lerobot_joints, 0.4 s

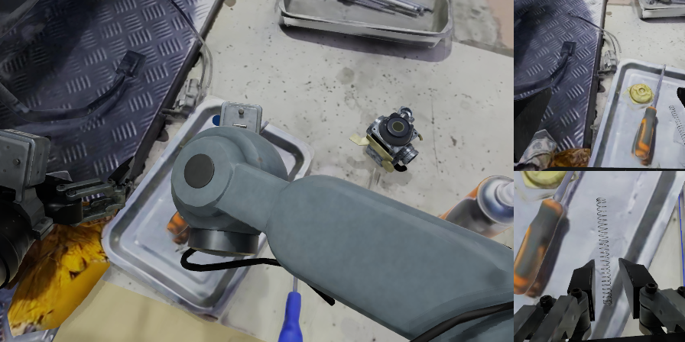R joints -23 80 -52 71 110 -20 63, 436 43 63, 24 2 -97, 3 -100 -2, 22. L joints 91 -77 -28 -116 -11 29 1, 431 210 235, 83 -11 -55, -13 -99 1, 101. Camera 224 -4 703, 40 5 -92, 13 -99 1
{"right_j1.pos": -22.6, "right_j2.pos": 79.6, "right_j3.pos": -52.4, "right_j4.pos": 70.9, "right_j5.pos": 109.8, "right_j6.pos": -20.0, "right_j7.pos": 62.9, "right_grip.pos": 22, "left_j1.pos": 91.1, "left_j2.pos": -76.5, "left_j3.pos": -28.5, "left_j4.pos": -115.6, "left_j5.pos": -10.8, "left_j6.pos": 29.0, "left_j7.pos": 0.5, "left_grip.pos": 100}

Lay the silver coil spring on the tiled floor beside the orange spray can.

{"right_j1.pos": -22.8, "right_j2.pos": 81.1, "right_j3.pos": -53.3, "right_j4.pos": 66.7, "right_j5.pos": 108.5, "right_j6.pos": -20.2, "right_j7.pos": 59.8, "right_grip.pos": 23, "left_j1.pos": 91.1, "left_j2.pos": -76.5, "left_j3.pos": -28.5, "left_j4.pos": -115.6, "left_j5.pos": -10.8, "left_j6.pos": 29.0, "left_j7.pos": 0.5, "left_grip.pos": 100}
